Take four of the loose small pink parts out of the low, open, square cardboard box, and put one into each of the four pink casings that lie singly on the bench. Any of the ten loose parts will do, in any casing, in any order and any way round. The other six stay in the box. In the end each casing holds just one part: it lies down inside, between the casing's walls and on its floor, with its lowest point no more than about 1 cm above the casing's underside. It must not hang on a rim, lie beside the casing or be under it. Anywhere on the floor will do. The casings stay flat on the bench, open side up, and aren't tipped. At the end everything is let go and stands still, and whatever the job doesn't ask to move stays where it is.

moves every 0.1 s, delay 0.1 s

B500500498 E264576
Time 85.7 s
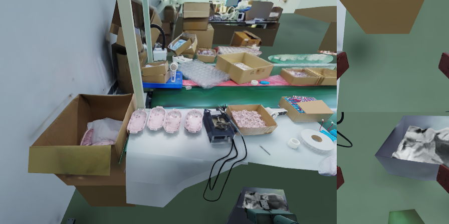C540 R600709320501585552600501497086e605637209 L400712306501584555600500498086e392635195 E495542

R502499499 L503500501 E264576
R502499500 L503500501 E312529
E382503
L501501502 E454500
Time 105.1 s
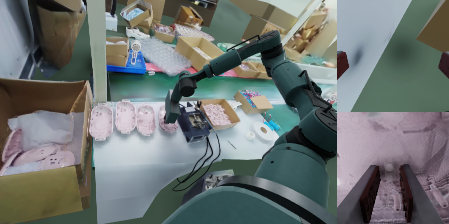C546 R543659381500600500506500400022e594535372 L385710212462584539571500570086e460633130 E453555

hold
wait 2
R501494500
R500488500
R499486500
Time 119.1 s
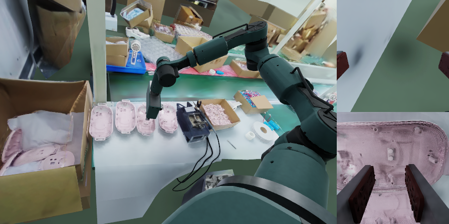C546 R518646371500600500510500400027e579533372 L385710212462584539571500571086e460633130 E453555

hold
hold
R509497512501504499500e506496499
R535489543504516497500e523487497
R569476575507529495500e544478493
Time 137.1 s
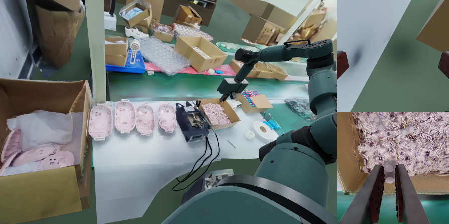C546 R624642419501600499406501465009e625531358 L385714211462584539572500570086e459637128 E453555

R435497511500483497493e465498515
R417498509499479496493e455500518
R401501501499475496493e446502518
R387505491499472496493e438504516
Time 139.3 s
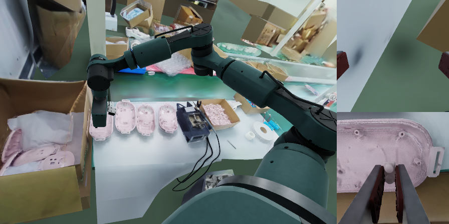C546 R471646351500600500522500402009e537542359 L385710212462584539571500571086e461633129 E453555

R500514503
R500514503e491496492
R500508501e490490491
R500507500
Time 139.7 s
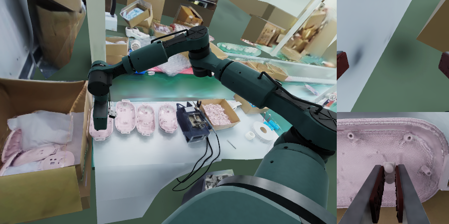C546 R472652352501600500522500402009e535544358 L385710212462584539571500571086e461633129 E453555

R499512500
R500514500
R501513500
R500508500e495500495
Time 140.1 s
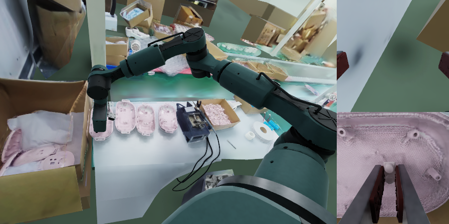C546 R471656352500600500522500402009e533545356 L385710212462584539571500571086e461633129 E453555

R500505500e495498495
R500505500
R500503500500500500519
R500500500500500500519
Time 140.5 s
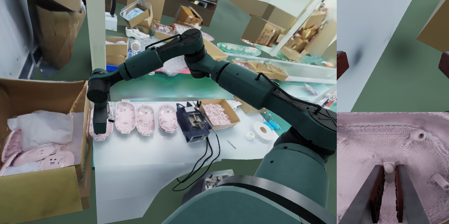C546 R471659352500600500522500402013e532546355 L385710212462584539571500571086e461633129 E453555

R500500500500500500509
hold
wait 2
R500493500
R500487500
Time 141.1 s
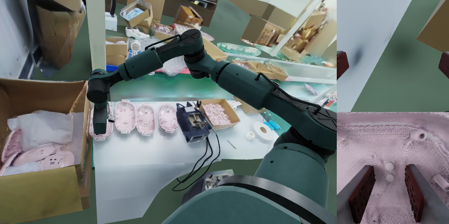C546 R471659352500600500522500402027e532545355 L385710212462584539571500571086e461633129 E453555

R500486501
R500486501
R500486500
R500486500
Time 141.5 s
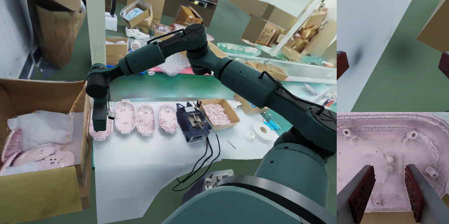C546 R471653352500600500522500402027e532542355 L385710212462584539571500571086e461633129 E453555

R500486501
R500489501e499488497
R500489500500500500540e499487496
R500486501501501500540
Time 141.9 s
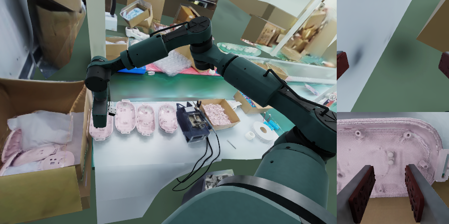C546 R471648352500600500522500402034e533537355 L385710212462584539571500571086e461633129 E453555

R500486500501500500540
R500486500500500500526
R500486500500500500508
R500486500
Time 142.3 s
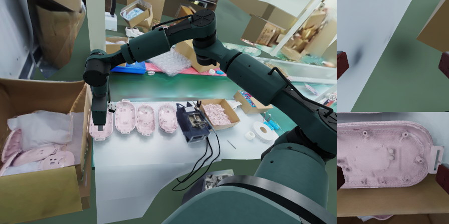C546 R471642352500600501522501402085e534533355 L385710212462584539571500571086e460633129 E453555

R500486501
R500488501
R500494500
hold
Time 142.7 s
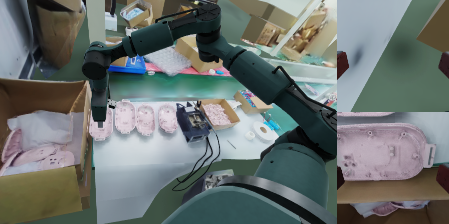C546 R471637352500600501522501402086e535530354 L385710212462584539571500571086e460633129 E453555

hold
hold
hold
hold
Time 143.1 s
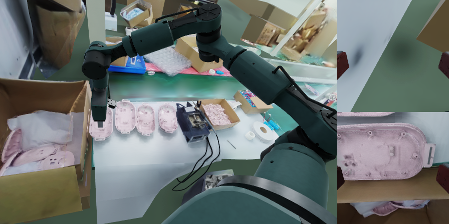C546 R471637352500600501522501402086e535530354 L385710212462584539571500571086e460633129 E453555

hold
hold
hold
hold
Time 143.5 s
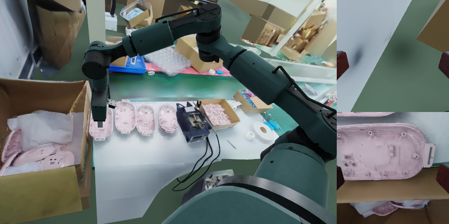C546 R471637352500600501522501402086e535530354 L385710212462584539571500571086e460633129 E453555

hold
hold
hold
hold
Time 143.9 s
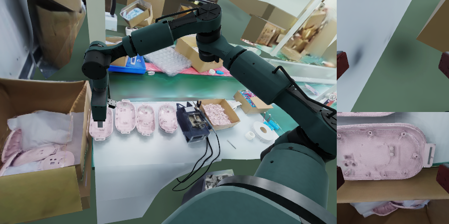C546 R471637352500600501522501402086e535530354 L385710212462584539571500571086e460633129 E453555

done
